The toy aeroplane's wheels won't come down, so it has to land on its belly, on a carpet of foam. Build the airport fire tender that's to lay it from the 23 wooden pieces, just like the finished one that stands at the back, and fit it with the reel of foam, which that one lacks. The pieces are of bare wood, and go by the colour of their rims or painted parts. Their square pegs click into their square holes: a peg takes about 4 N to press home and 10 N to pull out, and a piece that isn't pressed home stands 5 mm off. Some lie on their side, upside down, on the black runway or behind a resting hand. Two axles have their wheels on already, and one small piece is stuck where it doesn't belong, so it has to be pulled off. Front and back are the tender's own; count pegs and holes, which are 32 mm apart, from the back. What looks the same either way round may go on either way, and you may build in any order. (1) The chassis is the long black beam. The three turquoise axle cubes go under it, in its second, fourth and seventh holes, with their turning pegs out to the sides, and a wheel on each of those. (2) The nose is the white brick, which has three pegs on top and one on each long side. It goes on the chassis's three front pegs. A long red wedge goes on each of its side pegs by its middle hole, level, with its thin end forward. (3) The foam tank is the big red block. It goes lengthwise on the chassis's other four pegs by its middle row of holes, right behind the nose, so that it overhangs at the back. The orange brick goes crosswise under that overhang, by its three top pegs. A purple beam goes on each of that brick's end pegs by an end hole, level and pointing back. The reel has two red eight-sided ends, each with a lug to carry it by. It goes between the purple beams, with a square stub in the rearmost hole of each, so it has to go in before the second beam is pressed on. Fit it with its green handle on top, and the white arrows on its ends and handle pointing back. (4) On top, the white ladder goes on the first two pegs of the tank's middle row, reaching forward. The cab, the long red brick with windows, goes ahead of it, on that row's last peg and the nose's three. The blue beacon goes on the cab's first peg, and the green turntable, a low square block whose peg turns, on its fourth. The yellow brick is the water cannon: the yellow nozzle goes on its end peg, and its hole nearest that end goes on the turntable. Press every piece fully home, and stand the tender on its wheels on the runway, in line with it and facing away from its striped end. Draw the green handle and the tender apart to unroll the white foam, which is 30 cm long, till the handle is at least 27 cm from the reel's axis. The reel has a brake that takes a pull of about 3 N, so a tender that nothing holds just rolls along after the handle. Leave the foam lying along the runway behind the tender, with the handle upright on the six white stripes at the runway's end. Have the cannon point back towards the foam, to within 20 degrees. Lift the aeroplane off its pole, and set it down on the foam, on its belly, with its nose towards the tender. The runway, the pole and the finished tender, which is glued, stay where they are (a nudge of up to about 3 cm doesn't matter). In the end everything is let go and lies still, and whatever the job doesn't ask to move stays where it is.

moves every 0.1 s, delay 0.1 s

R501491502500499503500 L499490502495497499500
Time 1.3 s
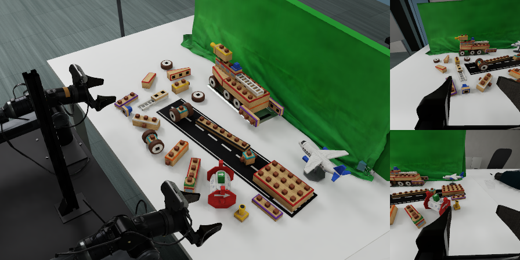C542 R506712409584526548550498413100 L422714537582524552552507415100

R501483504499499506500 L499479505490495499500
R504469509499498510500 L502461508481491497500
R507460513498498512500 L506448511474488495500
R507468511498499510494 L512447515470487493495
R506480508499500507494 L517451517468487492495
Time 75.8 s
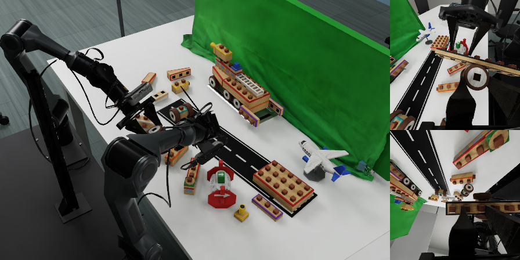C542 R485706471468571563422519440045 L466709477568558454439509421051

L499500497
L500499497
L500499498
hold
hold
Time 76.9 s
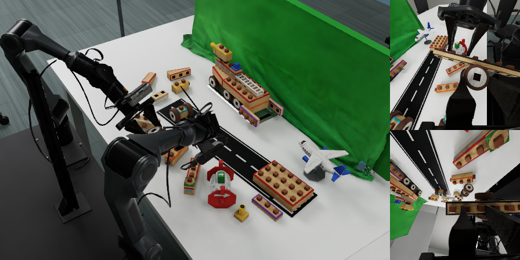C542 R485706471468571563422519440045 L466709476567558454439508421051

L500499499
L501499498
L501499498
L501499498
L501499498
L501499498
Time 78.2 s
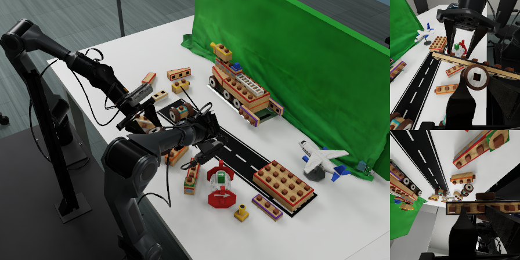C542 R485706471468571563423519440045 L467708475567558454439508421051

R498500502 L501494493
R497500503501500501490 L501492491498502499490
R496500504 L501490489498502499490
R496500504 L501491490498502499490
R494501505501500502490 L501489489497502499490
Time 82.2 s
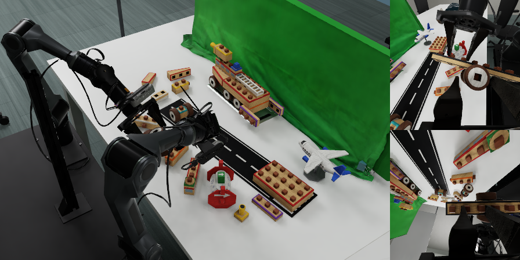C542 R485706471468571563423519439045 L468707474567558454439507421072

hold
hold
L492494505
L485488511
L479484515
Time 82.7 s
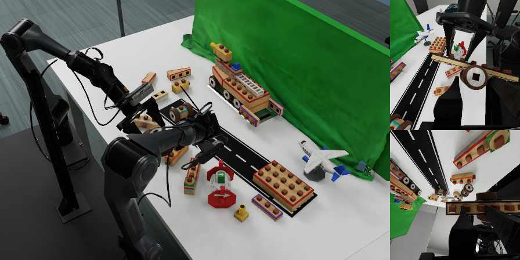C542 R485706471468571563423520439045 L467706474567558453439508421072

L477486518
L484493513
L492500507
L497504503
L499504503
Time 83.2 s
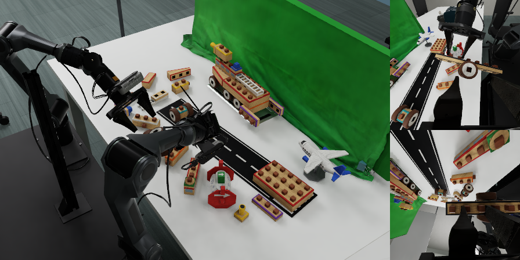C542 R485706471468571563423520439045 L460700478566558452437508422072

L500504503
L500504503
L500503502
L500502502
hold
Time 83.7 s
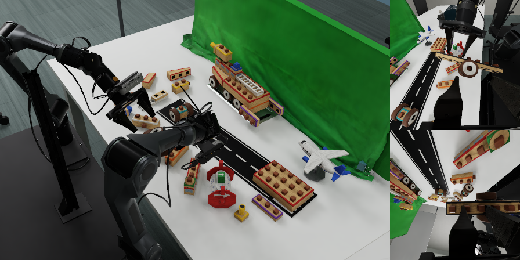C542 R485706471468571563423520439045 L460701478566558453438507422072

hold
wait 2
R506499499500502499490
R513498497500505499490
R523497493501508499490 L507507509498493503500
R531496490501511499490 L513514518497486505500
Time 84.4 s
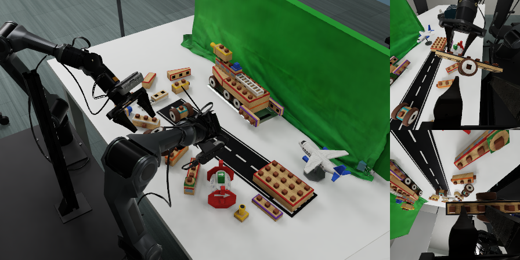C542 R488706471470571564421519442045 L460701479566559454439507421072

R534494487502512498490 L522526535493474509500
R534493486502512498490 L528537549491465513500
R529494488502511499490 L528544561490458513500
R523495490501509499490 L526545566489455512500
R514496494501505499490 L519544570490454509500
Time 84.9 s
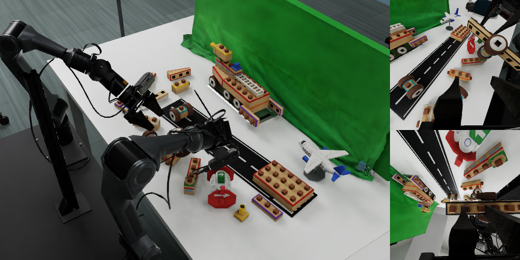C542 R500704466480570568414521454045 L468713495572564475475491404072

R507496497501503499490 L514543572490454506500
R503497498 L507540571491455503500
R502497499 L503537570492456501500
R502498499 L499529558493464499500
R502498499 L498521547495472497500
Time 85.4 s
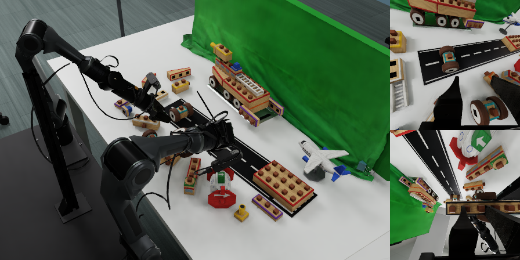C542 R502704466482570569413521456045 L472730523570570513539478411072

R502499499 L499512527498484498500
L500506513500493499500
L501503505
L501503502
L501503502
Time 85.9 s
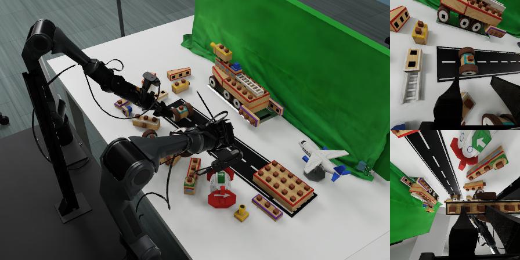C542 R502703465483570569413522457045 L471733532568569524554474420072

L501503502
L501501501
hold
hold
hold
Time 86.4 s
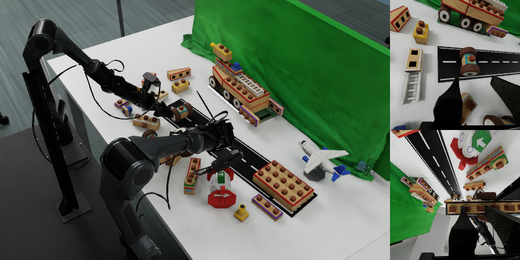C542 R502703465483570569413522457045 L471734532568569525555475420072

L506506503
L511510506501499499500
L515510506
L516506506
L515503505
L513502504
